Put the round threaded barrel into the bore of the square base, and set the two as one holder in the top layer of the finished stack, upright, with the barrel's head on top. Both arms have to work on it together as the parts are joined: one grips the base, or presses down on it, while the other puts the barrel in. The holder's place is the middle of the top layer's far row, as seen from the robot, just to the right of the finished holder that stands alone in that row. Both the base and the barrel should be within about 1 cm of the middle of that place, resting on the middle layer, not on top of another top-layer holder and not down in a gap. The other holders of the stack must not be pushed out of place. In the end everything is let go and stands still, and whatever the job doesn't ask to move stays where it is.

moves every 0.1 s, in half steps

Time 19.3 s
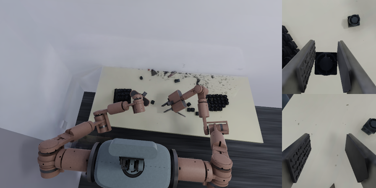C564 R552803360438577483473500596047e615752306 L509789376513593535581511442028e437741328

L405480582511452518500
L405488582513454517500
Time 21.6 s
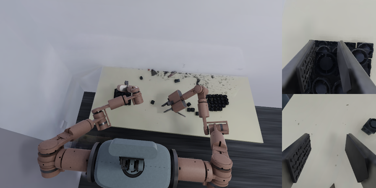C564 R552803360438577483473500596047e615752306 L467799407466581547594534508028e436738331

L498508499
L498506499
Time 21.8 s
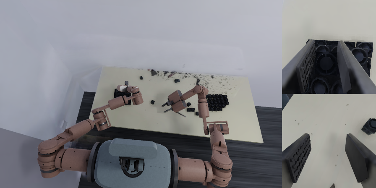C564 R552803360438577483473500596047e615752306 L467800407467582547594534508028e436738331

hold
hold
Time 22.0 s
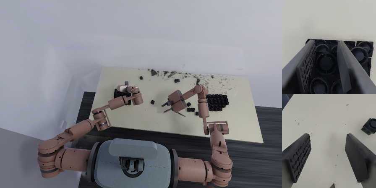C564 R552803360438577483473500596047e615752306 L467800407467582547594534508028e436739331

hold
hold
L500500500500500500514
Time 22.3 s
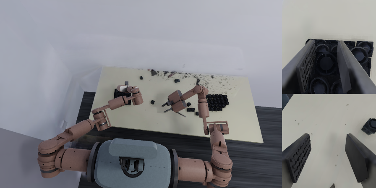C564 R552803360438577483473500596047e615752306 L467800407467582547594534508032e436739331

L500500500500500500505
hold
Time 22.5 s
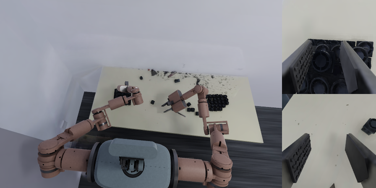C564 R552803360438577483473500596047e615752306 L467800407467582547594534508035e436739331

hold
hold
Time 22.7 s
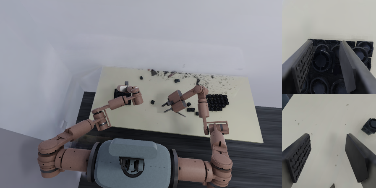C564 R552803360438577483473500596047e615752306 L467800407467582547594534508033e436739331

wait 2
L500496500
L500490500
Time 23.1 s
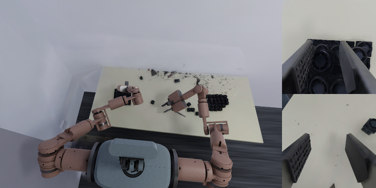C564 R552803360438577483473500596047e615752306 L467800407467582547594534508033e436738331

L502486501
L500486500
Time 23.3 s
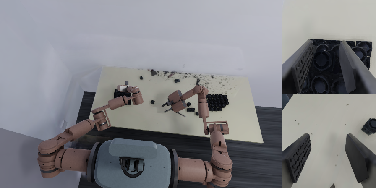C564 R552803360438577483473500596047e615752306 L467799407467582547594534508033e436738331

L500482500
L499480502
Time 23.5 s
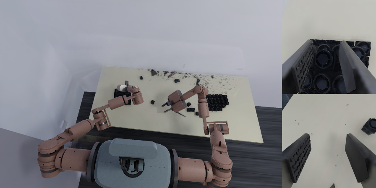C564 R552803360438577483473500596047e615752306 L467797407467582547594534507033e435738331

L500478497500500493540
L502476491502500484540
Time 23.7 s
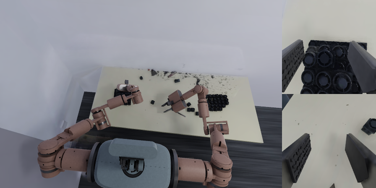C564 R552803360438577483473500596047e615752306 L468794407469582548595531507058e434738332

L501472486504500478524
L500468483503500472509
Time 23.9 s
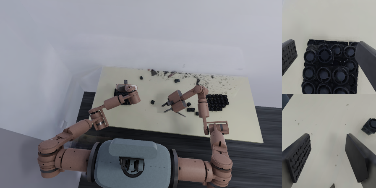C564 R552803360438577483473500596047e615752306 L469790405478584549598521507080e429742332

L500466480502500470500
L500464480501498468500
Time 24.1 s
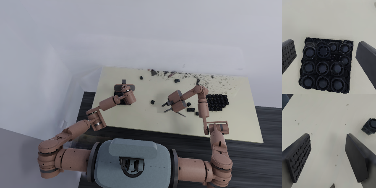C564 R552803360438577483473500596047e615752306 L469786403488586550599509508081e424745331

L499474487501498476500
L499482492501500486500
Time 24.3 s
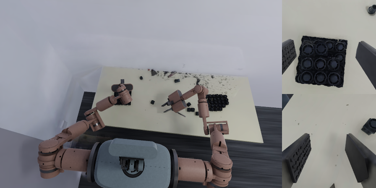C564 R552803360438577483473500596047e615752306 L469783402495586550600501508081e421747330

L499492494500500493500
hold
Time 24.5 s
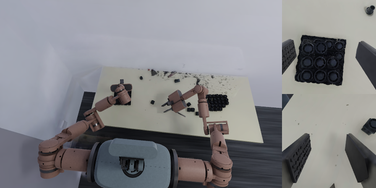C564 R552803360438577483473500596047e615752306 L469782401497586550600499508081e420748330

Le494496505
Le494494505
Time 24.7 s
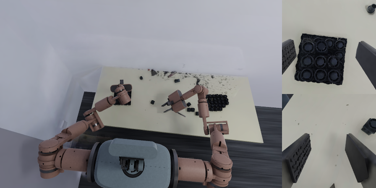C564 R552803360438577483473500596047e615752306 L469783401496587549600499508081e420748330

hold
hold
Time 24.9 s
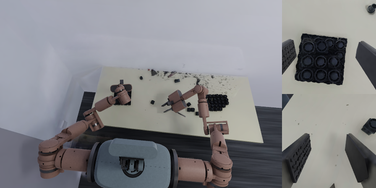C564 R552803360438577483473500596047e615752306 L469783401496587549600499508081e420748330

hold
hold
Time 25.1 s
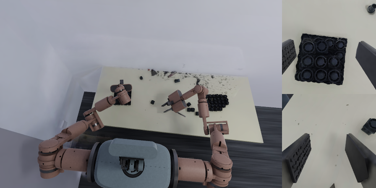C564 R552803360438577483473500596047e615752306 L468783401496587549600499508081e419748330

hold
hold
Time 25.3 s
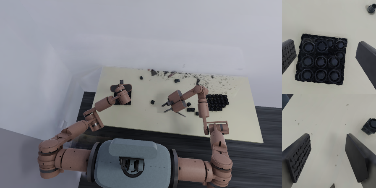C564 R552803360438577483473500596047e615752306 L468783401496587550600499508081e419748330

hold
hold
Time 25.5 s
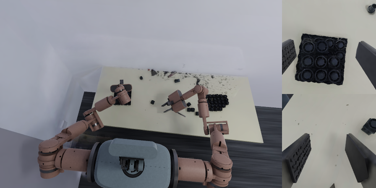C564 R552803360438577483473500596047e615752306 L468783401496587550600499508081e419748330

hold
hold
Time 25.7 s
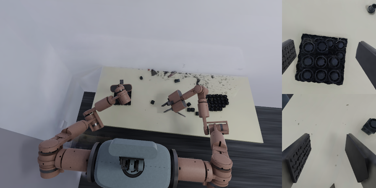C564 R552803360438577483473500596047e615752306 L468783401496587550600499508081e419748330

hold
hold
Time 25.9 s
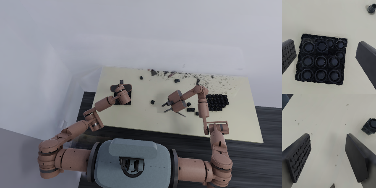C564 R552803360438577483473500596047e615752306 L468783401496587550600499508081e419748330

done
